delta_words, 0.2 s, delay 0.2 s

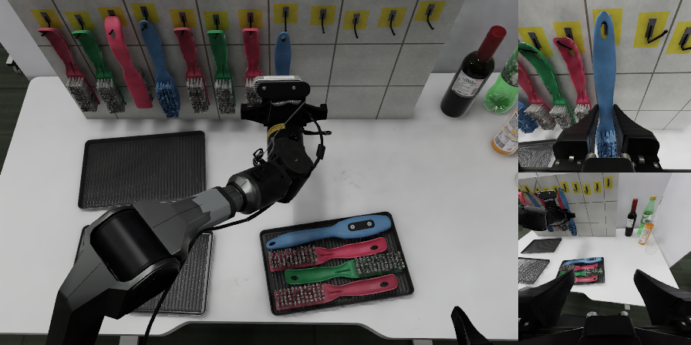R 285 595 99, -14 48 87, 99 10 10, 99. L 21 645 506, 0 29 96, 100 3 -1, 22. Camera 853, -3 89 46, 100 3 0

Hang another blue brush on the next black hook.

R right 0 tipaway 0 L up 7 tipaway 1 tipright 1 close 22
